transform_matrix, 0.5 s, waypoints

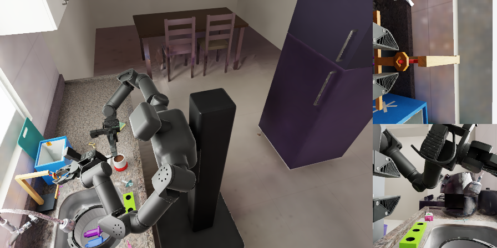R 278 -179 188, -3 100 0, 1 0 -100, 31. L 551 -74 210, 90 -7 -42, -8 -100 0, 39. Camera 96 690 1164, -19 -70 -69, -96 26 0
right matrix: 0.999 0.013 -0.033 0.278 0.033 0.001 0.999 -0.179 0.013 -1.000 0.001 0.188; gripper: 0.031
left matrix: 0.420 -0.078 0.904 0.551 -0.032 -0.997 -0.071 -0.074 0.907 0.001 -0.421 0.210; gripper: 0.039

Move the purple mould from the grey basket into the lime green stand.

right matrix: 0.999 0.012 -0.032 0.278 0.032 0.001 0.999 -0.179 0.012 -1.000 0.000 0.188; gripper: 0.032
left matrix: 0.421 -0.078 0.904 0.501 -0.034 -0.997 -0.071 -0.070 0.907 0.000 -0.422 0.233; gripper: 0.040
